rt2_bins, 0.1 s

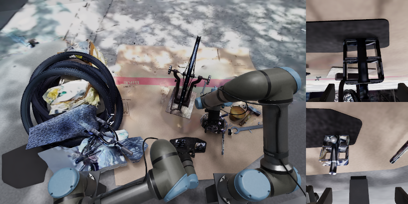R 381 -398 181, -69 1 -73, -3 -100 1, 87. L 304 -185 111, 84 6 -54, -5 100 4, 87. Camera -101 22 1313, 55 0 -84, 1 -100 0

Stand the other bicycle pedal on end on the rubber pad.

0 128 128 128 128 128 128 0 124 128 135 128 128 128 0
